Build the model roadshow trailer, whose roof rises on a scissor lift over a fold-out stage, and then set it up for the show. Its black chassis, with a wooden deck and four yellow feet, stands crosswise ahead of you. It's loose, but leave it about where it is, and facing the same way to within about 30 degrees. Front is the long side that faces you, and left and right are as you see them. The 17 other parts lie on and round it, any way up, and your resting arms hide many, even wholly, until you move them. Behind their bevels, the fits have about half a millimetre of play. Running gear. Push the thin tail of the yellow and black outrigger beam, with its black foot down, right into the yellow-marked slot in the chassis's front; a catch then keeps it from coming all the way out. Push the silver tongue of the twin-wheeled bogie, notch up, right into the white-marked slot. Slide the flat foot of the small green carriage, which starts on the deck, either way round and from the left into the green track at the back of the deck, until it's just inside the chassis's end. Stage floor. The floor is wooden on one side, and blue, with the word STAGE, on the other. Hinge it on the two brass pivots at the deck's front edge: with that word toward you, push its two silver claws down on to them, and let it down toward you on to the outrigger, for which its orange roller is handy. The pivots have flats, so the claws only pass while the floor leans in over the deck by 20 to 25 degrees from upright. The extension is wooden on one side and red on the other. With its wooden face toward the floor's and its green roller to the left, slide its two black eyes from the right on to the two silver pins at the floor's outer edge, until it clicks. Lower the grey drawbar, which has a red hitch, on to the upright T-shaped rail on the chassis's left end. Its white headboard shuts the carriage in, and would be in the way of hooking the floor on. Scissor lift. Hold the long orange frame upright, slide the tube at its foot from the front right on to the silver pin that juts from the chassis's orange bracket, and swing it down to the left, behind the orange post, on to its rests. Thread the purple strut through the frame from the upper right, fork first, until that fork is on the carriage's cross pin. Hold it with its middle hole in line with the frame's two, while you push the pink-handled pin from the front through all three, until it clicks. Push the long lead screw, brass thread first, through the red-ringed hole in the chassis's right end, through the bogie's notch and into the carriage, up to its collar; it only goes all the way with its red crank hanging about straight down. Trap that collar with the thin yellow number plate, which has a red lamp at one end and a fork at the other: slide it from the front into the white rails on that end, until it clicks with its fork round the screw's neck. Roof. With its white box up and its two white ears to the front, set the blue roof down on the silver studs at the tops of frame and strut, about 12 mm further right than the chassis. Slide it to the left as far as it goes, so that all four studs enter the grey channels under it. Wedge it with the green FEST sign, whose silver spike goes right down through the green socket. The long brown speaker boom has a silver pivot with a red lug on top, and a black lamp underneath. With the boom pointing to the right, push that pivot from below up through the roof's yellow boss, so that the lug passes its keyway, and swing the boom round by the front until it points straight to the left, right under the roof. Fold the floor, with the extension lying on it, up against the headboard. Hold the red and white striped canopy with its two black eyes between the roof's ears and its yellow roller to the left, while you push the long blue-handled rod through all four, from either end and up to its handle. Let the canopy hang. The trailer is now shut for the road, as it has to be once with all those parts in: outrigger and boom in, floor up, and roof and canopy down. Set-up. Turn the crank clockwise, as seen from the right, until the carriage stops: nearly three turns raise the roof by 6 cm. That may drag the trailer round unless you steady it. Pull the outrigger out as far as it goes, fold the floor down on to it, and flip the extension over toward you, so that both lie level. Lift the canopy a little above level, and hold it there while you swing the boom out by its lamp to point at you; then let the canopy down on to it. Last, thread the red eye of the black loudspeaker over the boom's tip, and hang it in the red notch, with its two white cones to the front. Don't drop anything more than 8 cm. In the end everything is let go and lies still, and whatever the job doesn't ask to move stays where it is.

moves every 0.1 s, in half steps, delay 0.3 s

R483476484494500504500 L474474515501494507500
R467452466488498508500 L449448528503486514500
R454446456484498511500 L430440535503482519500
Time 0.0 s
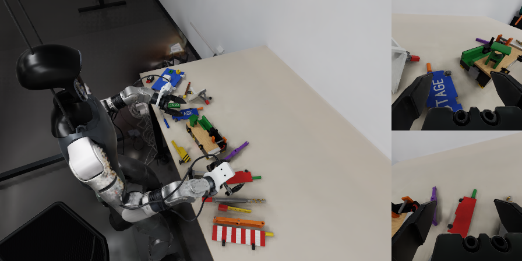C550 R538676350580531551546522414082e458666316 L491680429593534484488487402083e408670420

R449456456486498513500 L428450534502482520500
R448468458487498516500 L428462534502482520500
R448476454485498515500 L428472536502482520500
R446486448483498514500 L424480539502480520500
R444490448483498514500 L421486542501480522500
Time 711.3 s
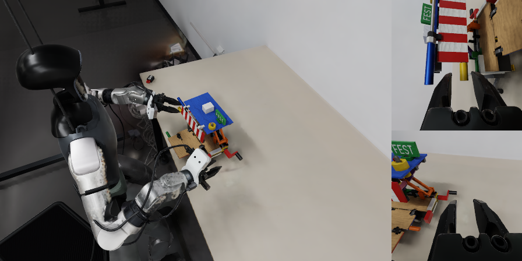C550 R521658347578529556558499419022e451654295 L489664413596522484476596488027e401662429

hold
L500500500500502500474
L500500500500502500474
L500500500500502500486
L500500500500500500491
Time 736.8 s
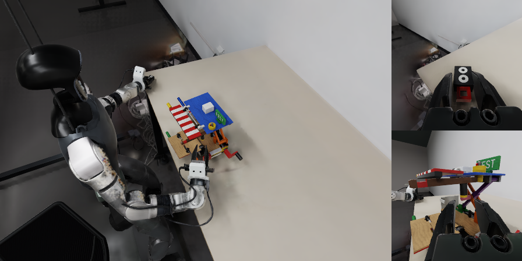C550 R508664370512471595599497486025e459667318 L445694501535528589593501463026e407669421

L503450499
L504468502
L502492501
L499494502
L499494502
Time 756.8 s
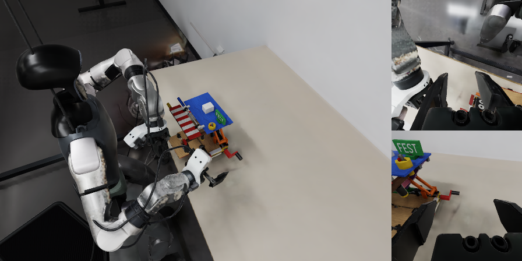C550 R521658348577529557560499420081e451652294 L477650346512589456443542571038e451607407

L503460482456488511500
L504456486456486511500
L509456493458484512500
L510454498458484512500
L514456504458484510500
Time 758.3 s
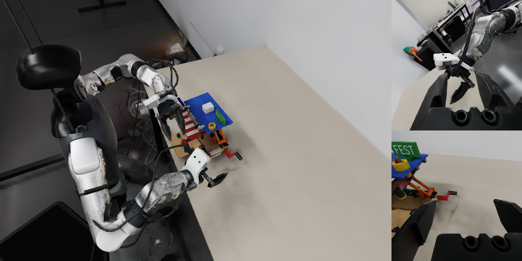C550 R521658348577529556559499419081e451653294 L491630357536527411416551481038e442625429

L521478562469472506500
L518484564469470506500
L518488569471470507500
L506488542479482504500
L504490541481482503500
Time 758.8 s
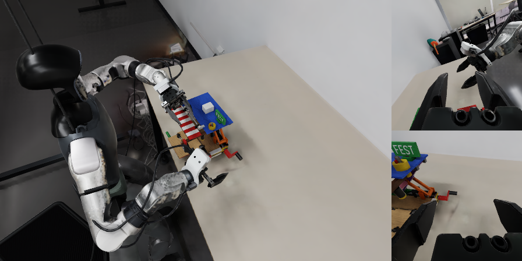C550 R521658348577529556559498419081e451653294 L497629370555513417420538453038e436630434

L506496553481478505500
L503496547483480504500
L502496546483480504500
L500502555483478504500
L500502550485480504500
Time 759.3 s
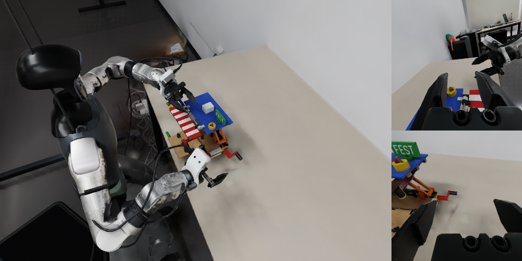C550 R521658348577529556559499419081e451653294 L500631385571506430431524432038e428633438

L496502549486478503500
L493506556485476504500
L494508554487478505500
L490508552487478505500
L489512556487476505500
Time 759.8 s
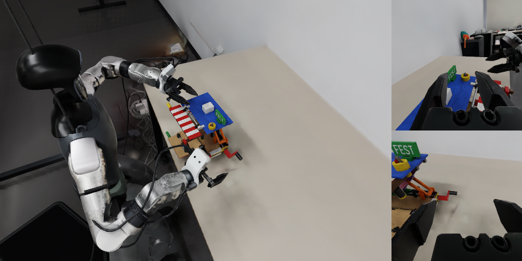C550 R521658348577529556559499419081e451653294 L500635397582506443443514419038e421634440

L487512555489476504500
L484510552491476505500
L480514557491474505500
L479516554491476505500
L477516553493476506500
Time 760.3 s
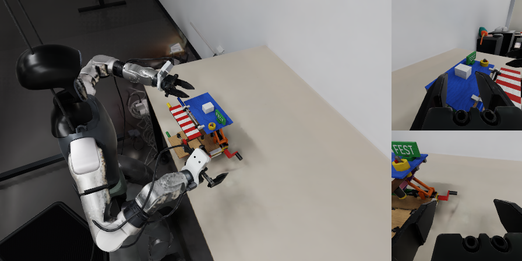C550 R521658348577529556559499419081e451653294 L498641413592509463462504408038e412633442

L474518556494474508500
L472518553494476508500
L470520550494476508500
L464524552496474509500
L464526548498476510500
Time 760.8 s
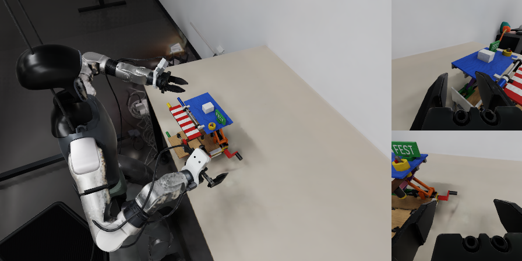C550 R521658348577529556559499419081e451653294 L492647427597516482482499402038e404630441

L460524548498476510500
L458522547500476511500
L459522543500476511500
L474514524499486506500
L477514518499488506500
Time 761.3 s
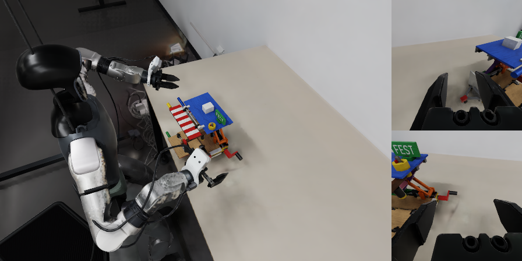C550 R521658348577529556559499419081e451653294 L483652440597525503503499400038e398625440

L477512518499490506500
L474514519499488506500
L479512513499490506500
L483510510500492504500
L485508509498494504500
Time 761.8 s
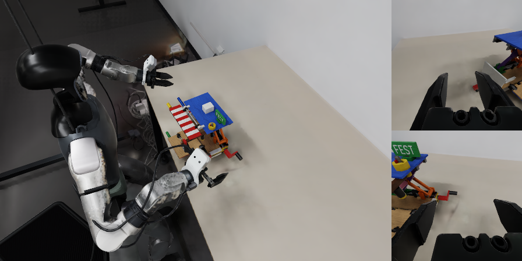C550 R521658348577529556559499419081e451653294 L478655445595529512512500401038e395621439

L486510507498494504500
L486510507498494504500
L486510507500496504500
L489510506
L493508501
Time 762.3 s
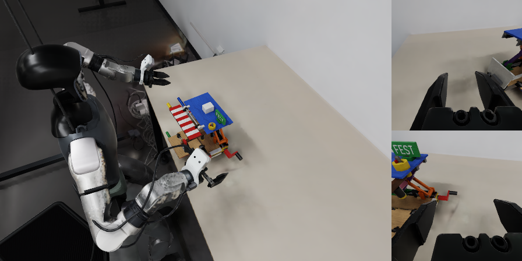C550 R521658348577529556559499419081e451653294 L475656448593531518518501402038e394619438

L496506498
L496504498
L497504497
L497504497
L497504497
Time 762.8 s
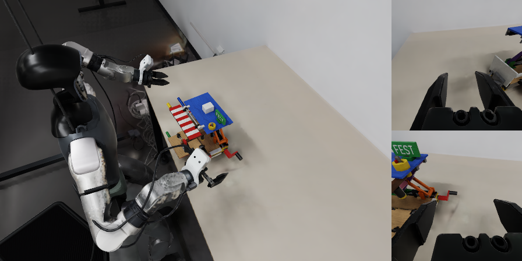C550 R521658348577529556559499419081e451653294 L474657449593532518519501402038e393619438

L497502497
hold
hold
hold
hold
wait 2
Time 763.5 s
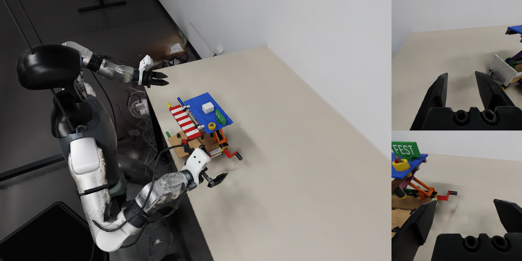C550 R521658348577529556559499419081e451653294 L474657449593533518519501402038e393619438

hold
hold
hold
hold
hold
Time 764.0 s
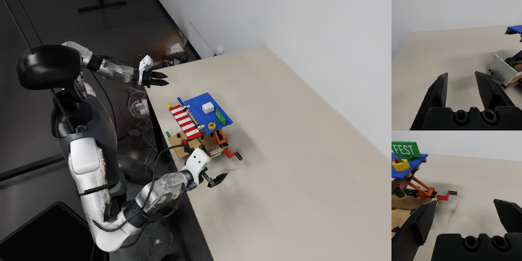C550 R521658348577529556559499419081e451653294 L474657449593533518519501402038e393619438

hold
hold
hold
hold
hold
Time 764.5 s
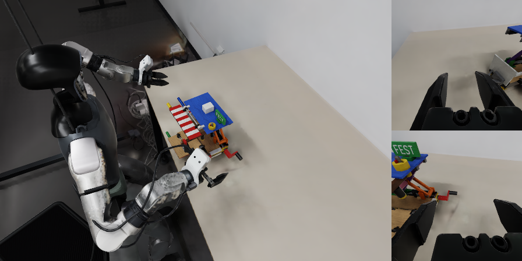C550 R521658348577529556559499419081e451653294 L474657449593533518519501402038e393619438

done
